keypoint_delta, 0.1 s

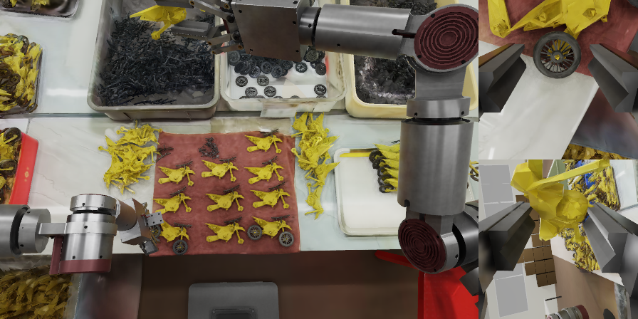R -97 347 337, -88 29 37, 25 96 -14, 39. L -227 797 60, -2 100 -3, 34 -3 -94, 51. Camera 820, 0 95 31, 100 0 0

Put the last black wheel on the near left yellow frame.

R500500500503510499497489502 L500484500502501496499501504
